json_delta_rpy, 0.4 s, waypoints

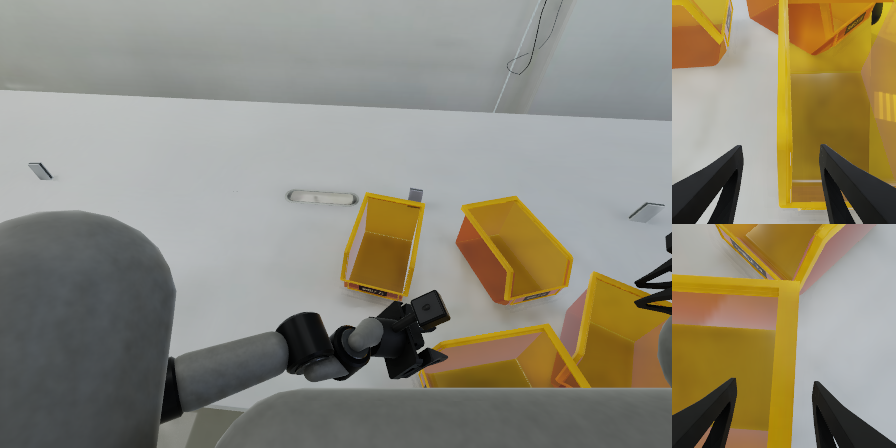R 404 -518 133, 32 53 -79, 84 -55 -3, 50. L 309 -107 130, 14 -85 -50, -99 -17 0, 48. Base. Camera 65 59 671, 70 0 -72, 0 -100 0

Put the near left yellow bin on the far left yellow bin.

{"right": {"position": {"x": 3.1, "y": 1.9, "z": -19.5}, "rotation": {"roll": 0.2, "pitch": -0.3, "yaw": -0.4}, "grip": 0.56}, "left": {"position": {"x": 0.1, "y": -6.8, "z": -17.5}, "rotation": {"roll": -0.2, "pitch": 0.1, "yaw": -0.1}, "grip": 0.56}}
